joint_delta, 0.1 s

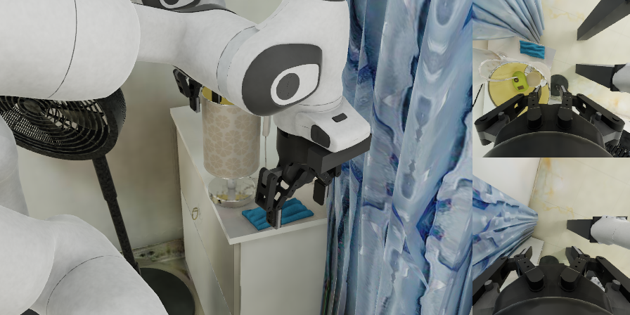R joints 0 -40 0 -154 0 113 45, 328 -230 306, -1 0 -100, -100 0 1, 85. L joints -3 -15 -3 -138 -1 123 41, 448 178 277, 0 0 -100, -100 4 0, 42. Camera -146 -691 848, 51 65 -56, 79 -61 0

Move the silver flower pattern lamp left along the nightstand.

L500523499494501527500499
